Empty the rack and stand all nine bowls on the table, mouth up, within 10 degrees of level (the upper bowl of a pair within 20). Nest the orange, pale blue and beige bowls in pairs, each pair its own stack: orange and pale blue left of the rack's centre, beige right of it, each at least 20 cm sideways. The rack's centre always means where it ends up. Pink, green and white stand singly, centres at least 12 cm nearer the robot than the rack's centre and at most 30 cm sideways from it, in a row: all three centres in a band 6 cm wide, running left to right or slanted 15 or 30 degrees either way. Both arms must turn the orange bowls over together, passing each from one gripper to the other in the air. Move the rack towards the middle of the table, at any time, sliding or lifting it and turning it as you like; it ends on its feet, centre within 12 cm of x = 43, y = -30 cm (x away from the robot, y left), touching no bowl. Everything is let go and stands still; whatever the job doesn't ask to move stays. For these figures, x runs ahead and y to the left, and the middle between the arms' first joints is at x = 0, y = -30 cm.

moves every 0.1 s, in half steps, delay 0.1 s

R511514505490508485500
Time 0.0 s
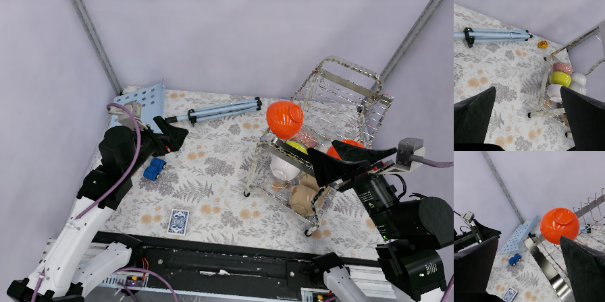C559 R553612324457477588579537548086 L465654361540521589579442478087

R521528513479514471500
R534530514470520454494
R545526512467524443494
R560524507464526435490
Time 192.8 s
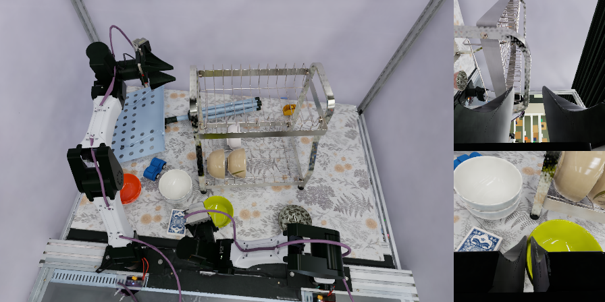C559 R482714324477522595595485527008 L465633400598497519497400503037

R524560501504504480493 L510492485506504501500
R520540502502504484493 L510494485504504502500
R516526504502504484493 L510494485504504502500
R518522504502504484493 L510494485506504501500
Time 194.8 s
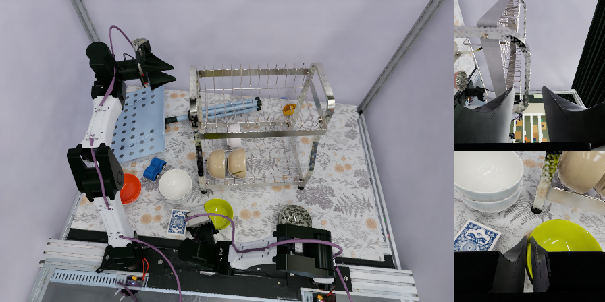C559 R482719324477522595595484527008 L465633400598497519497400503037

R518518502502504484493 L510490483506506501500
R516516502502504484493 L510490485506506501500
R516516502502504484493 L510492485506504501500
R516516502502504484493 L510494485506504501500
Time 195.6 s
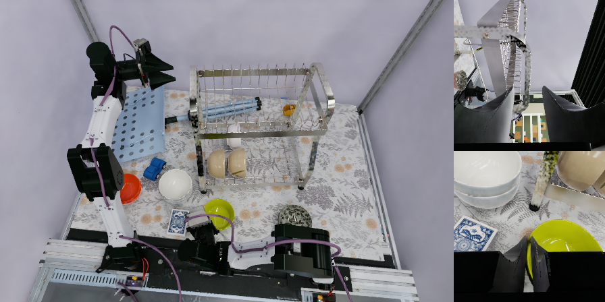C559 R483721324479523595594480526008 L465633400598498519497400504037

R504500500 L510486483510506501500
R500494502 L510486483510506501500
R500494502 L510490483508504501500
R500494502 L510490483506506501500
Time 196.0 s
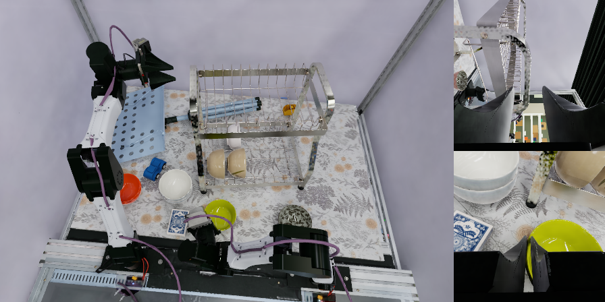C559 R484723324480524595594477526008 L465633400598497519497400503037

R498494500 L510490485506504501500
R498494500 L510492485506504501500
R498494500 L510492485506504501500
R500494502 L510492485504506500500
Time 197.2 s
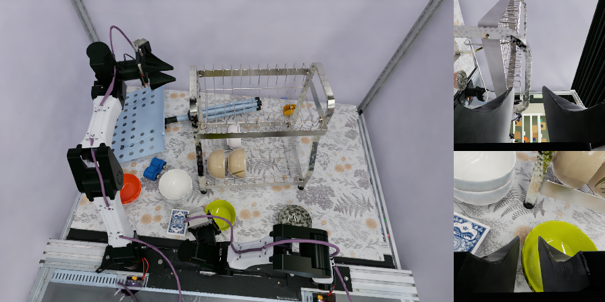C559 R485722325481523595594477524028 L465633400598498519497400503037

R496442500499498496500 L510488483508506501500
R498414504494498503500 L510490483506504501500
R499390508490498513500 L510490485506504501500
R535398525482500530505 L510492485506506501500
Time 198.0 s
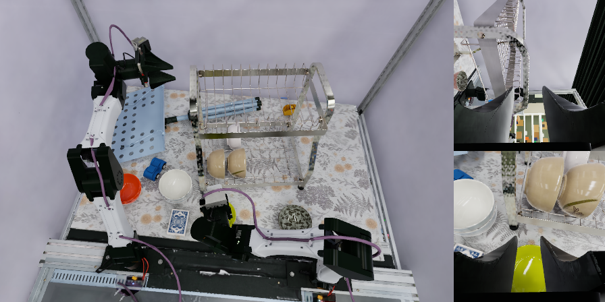C559 R496701333483527595598495520035 L465632400598497519497400502037

R590466568473496589500 L510496485504504502500
R579470562476492592506 L510490483506506501500
R569472561480490594500 L510488483508506501500
R545478562480486592500 L510486483508506501500
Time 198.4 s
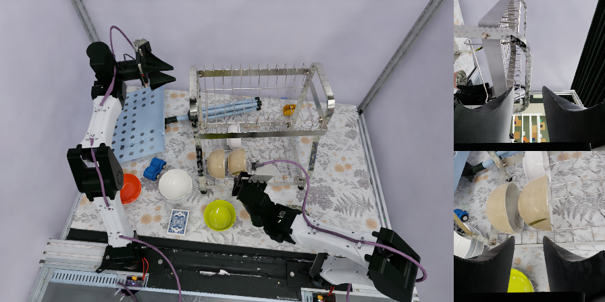C559 R518696348481530593594533508042 L465633400598497519497400504037

R526484564480482592500 L510490483508504501500
R497462570486474593500 L510492485506504501500
R478442576490468594500 L510492485506506501500
R460454563489464587500 L510492485506506501500
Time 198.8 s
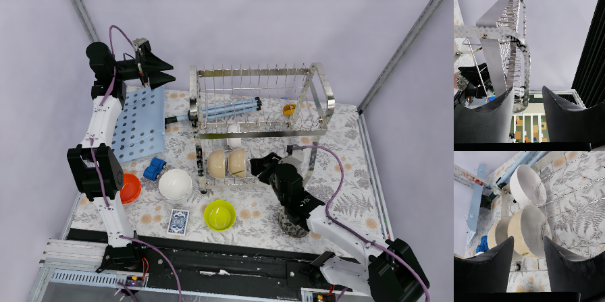C559 R530694362475529592575567499043 L465633400598497519497400503037

R449456554488462583500 L510492485506504501500
R445454537490464577500 L510494485504504502500
R448458526489466571500 L510496485504504502500
R458462515490470565500 L510494485504504502500
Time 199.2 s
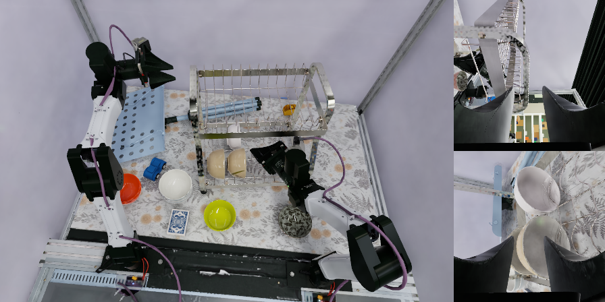C559 R529697372460530586549587493043 L465633400598497519497400503037

R467464510490472561500 L510490485506506501500
R473466505489474557500 L510488483508506501500
R479470503489476553500 L510486483510506501500
R482470500492478545500 L510490483508504501500
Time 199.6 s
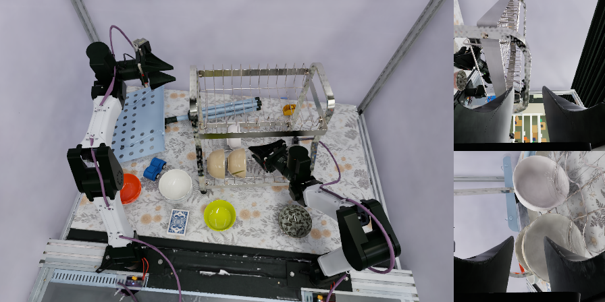C559 R528700374448529581528595484043 L465633400598497519497400503037

R484470498495480538500 L510490485506504501500
R485480490497484524500 L510492485506506501500
R486490484497488512500 L510492485506504501500
R488490484499488506500 L510492485506504501500
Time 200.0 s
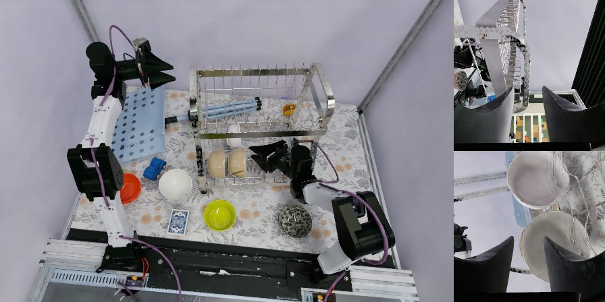C559 R528702375443528577516596477043 L465633400598497519497400502037

R488488484501490506500 L510494485504504502500
R488486486501490506500 L510494485504504502500
R488484486503490506500 L510494485504506500500
R488484486503490506500 L510488483508506501500
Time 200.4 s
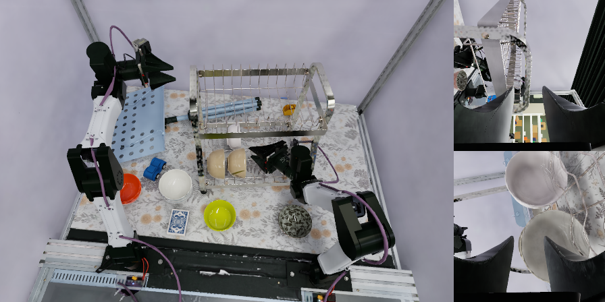C559 R528703375443529577516596476043 L465633400598498519497400504037

R488484486503490506500 L510488483508506501500
R490484487503490506500 L510492485506504501500
R489484489503490506500 L510492485506504501500
R489484489503490506500 L510492485506506501500
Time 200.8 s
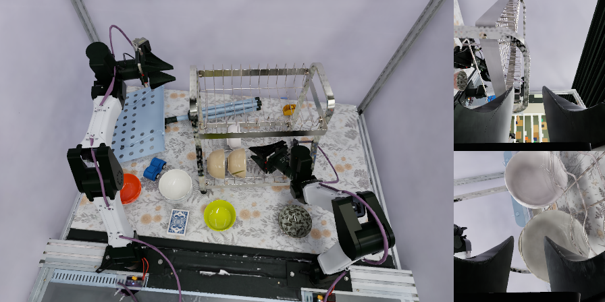C559 R528703375443529577516596476043 L465633400598497519497400502037

R488484486503490506500 L510494485504506500500
R488484486503490506500 L510494485504504502500
R488484486503490506500 L510496487504504502500
R490484487503490506500 L510496487504504502500
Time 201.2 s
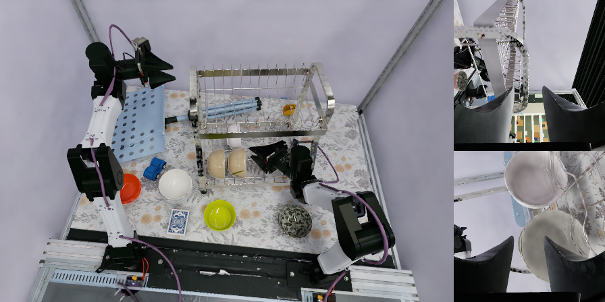C559 R528703375443529577516596476043 L465633400598497519497400502037

R490484487503490506500 L510490485506504501500
R489484489503490506500 L510488483508506501500
R489484489503490506500 L510486483508506501500
R489484489503490506500 L510488483508506501500
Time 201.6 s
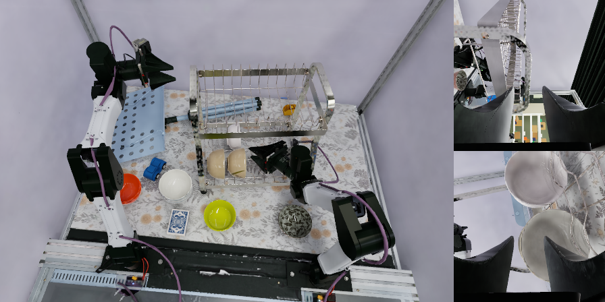C559 R527703375442529576516596476043 L465633400598497519497400503037

R489484489503492506500 L510490483506504501500
R489484489503492506500 L510492485506504501500
R491484491503492506500 L510492485506504501500
R491486491503492506500 L510492485506504501500
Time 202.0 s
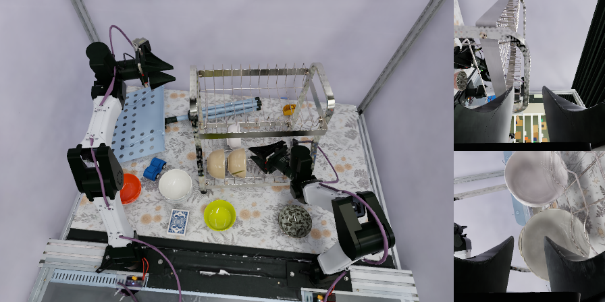C559 R527703375442529576516596476043 L465633400598497519497400503037

R474474501507492509500 L510492485506504501500
R454464512511492511500 L510492485504504500500
R445464517511492511500 L510492485504504500500
R443466519511492509500 L510492485504504500500
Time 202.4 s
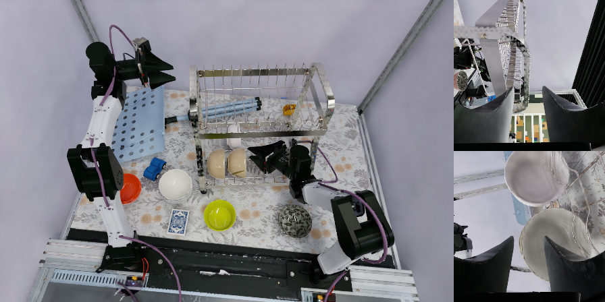C559 R525702375441528575515596476043 L465633400598497519497400502037

R450468516511494507500 L510494485504504500500
R456472515511496507500 L510494485504504502500
R471482506507496505500 L510494485504504502500
R484494496504494502500 L510492485504504500500
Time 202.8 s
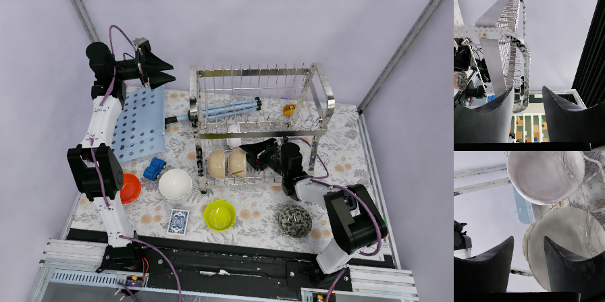C559 R518702376439527574515596477043 L465633400598497519497400503037

R495490495504496502460 L510488483508506501500
R494488497504496502460 L510486483508506501500
R494488497504496502470 L510490483508504501500
R496490498504496502495 L510490485506504501500
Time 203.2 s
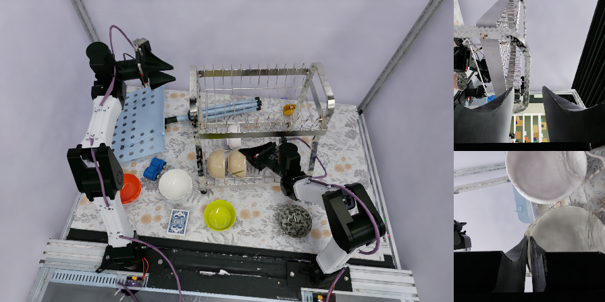C559 R518702376438527574515596477006 L465633400598497519497400503037

R496490498504496502495 L510490485506506501500
R496490498504496502495 L510492485506506501500
R499482496504498517495 L510492485506504501500
R503474494506498533495 L510494485506504503500
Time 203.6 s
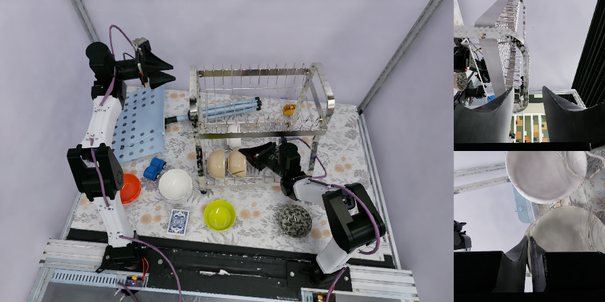C559 R518702376438527574514596477006 L465633400598497519497400502037

R507470495507502543495 L510494485504504502500
R508468497508504549496 L510494485504504502500
R514464500506506551496 L510490483506506501500
R516460502506508551496 L510486483508506501500
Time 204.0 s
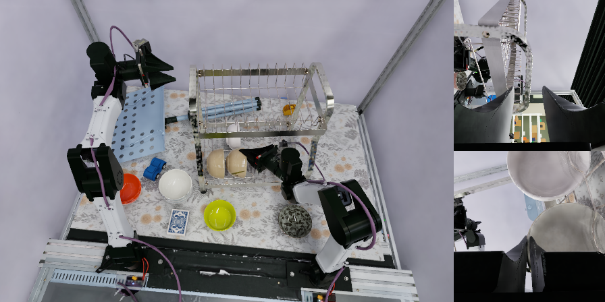C559 R518702376437518575500597476005 L465634400598498519497400504037

R518460500504510547496 L510486483510506501500
R520458501504510545496 L510488483508504501500
R510436501504502535496 L510490483506504501500
R500416502505494525496 L510490483506506501500
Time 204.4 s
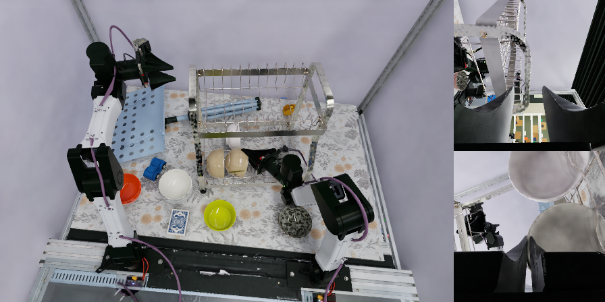C559 R520702376438511578482595473005 L465633400598497519497400503037

R502400500510486515496 L510490485506506501500
R506386499513484512496 L510490485506504501500
R508372499521482511496 L510492485506504501500
R508374497523482507496 L510494485506504503500
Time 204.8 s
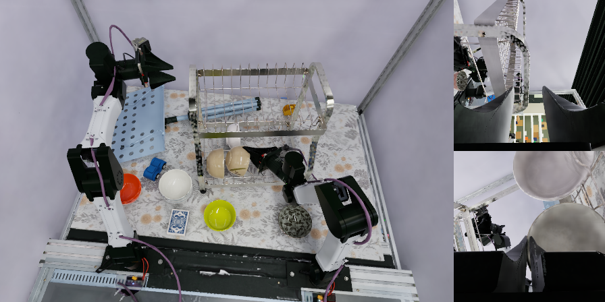C559 R521698377437512577479593469005 L465633400598497519497400502037

R505408495521486509496 L510494485506504503500
R499446492519490508496 L510494485504504500500
R495466489515492508496 L510488483506506501500
R495468489515492508496 L510486483508506501500
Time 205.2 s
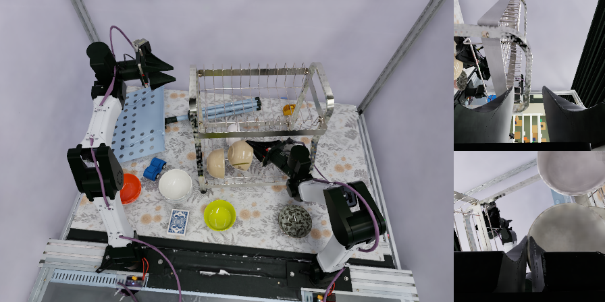C559 R523691378435508575479593471005 L465633400598497519497400503037

R495468489515492508496 L510490483506504501500
R495468489515492508496 L510492485506504501500
R495468489513492508496 L510492485506506501500
R496466487513492508496 L510492485506506501500
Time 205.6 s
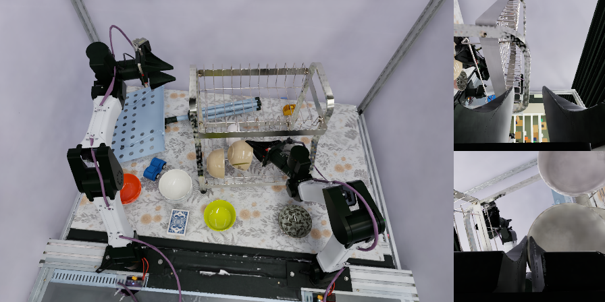C559 R523691378435508575479594472005 L465633400598497519497400503037

R496466487513494508496 L510492485506504501500
R496466487513494508496 L510494485504504502500
R495466489513494508496 L510496485504504502500
R497466490513494508496 L510496485504504502500
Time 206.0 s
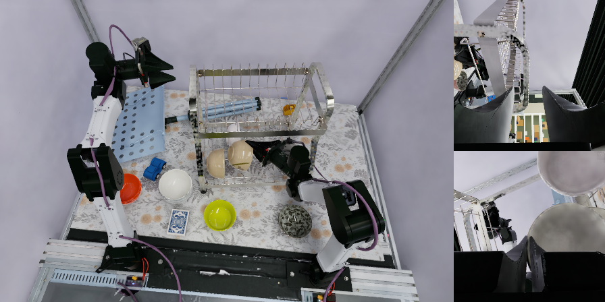C559 R523691378434508575479594472005 L465633400598497519497400503037

R497466490513494508496 L510490485506506501500
R496466487513494508496 L510488483508506501500
R496466487513494508496 L510486483508506501500
R497466490513494508496 L510490483508504501500
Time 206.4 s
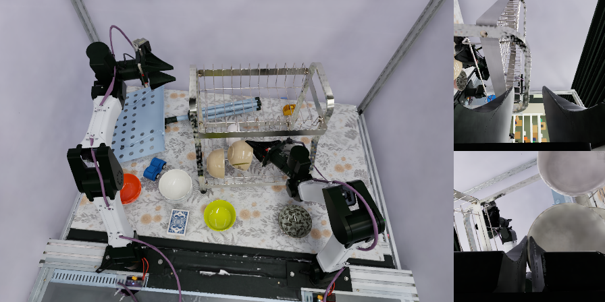C559 R523691378434508575479594472005 L465633400598497519497400503037

R497466490513494508496 L510492485506504501500
R495466489513494508496 L510492485506504501500
R499490480508502487496 L510492485506504501500
R502516470502510468496 L510492485506504501500
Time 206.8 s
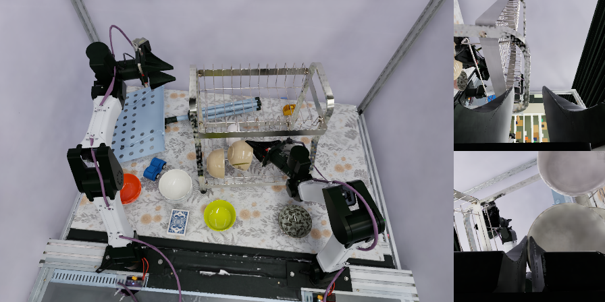C559 R523692378434508575479594472005 L465633400598497519497400502037

R505516448501516444496 L510492485504506500500
R505500430503518428496 L510492485504504500500
R514460423510518423496 L510492485504504500500
R530440425514518421496 L510494485504504502500
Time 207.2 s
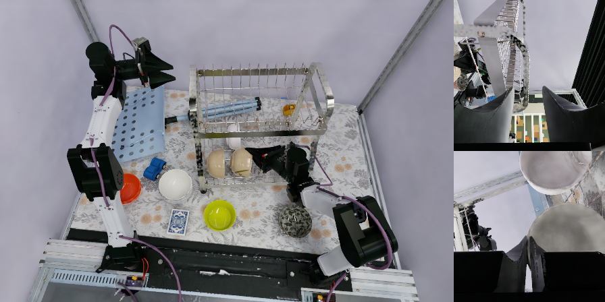C559 R523694371444525579501596471005 L465633400598497519497400502037

R568458428506522418496 L510494485504504502500
R597472432502526418496 L510494485504504502500
R630490432496530417496 L510490483506506501500
R650504428492532418496 L510486483508506501500
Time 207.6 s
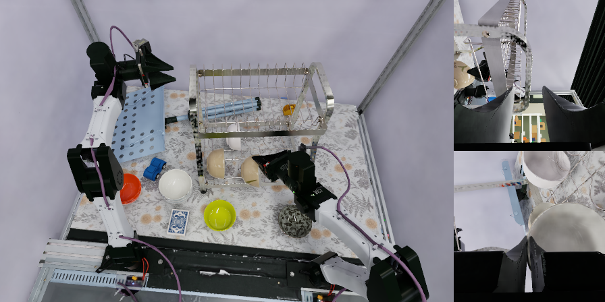C559 R530687359463540584534590472005 L465634400598498519497400504037

R658518429488530420496 L510486483510506501500
R662526430486528422496 L510488483508504501500
R665540436484528421496 L510490483506504501500
R667550440482528421496 L510490483506506501500
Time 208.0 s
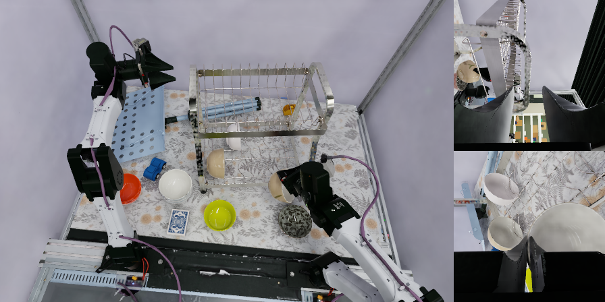C559 R551691347492555583560570460005 L465633400598497519497400503037

R663550456481530423496 L510490485506506501500
R661556468479532423496 L510490485506504501500
R656556493483534427496 L510492485506504501500
R647550514488536432496 L510494485506504503500
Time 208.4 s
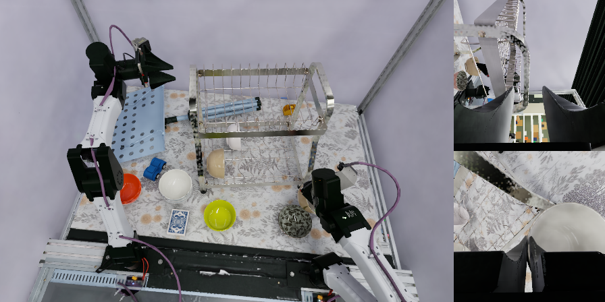C559 R574698341524559577572542445005 L465633400598497519497400503037

R624554524493532445496 L510494485506504503500
R603552527500526456496 L510494485506504501500
R570550523506518470496 L510488483506506501500
R546548522511512479496 L510488483508506501500
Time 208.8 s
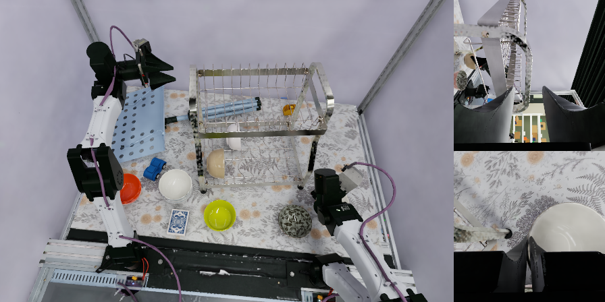C559 R591711341548558565571517432005 L465633400598497519497400503037

R526542519512508487496 L510490483506504501500
R518540514511506491496 L510492485506504501500
R515530510511506493496 L510492485506504501500
R514532504507504495496 L510492485506504501500
